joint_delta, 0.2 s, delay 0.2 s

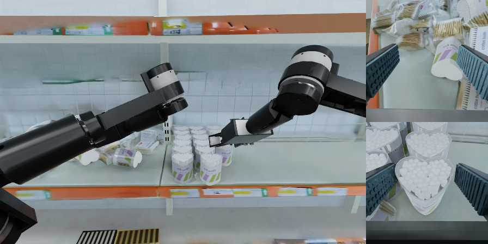R joints 33 59 -90 75 75 56, 640 -146 65, 80 9 -59, 12 -99 0, 70. L joints -26 108 -31 141 -125 93, 590 310 87, 32 85 -42, 93 -36 0, 71. Torso joints 54. Base. Camera 93 0 318, 95 -1 -30, -1 -100 0

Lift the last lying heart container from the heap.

R517500508516506492503 L500500500500500500502 B500500500
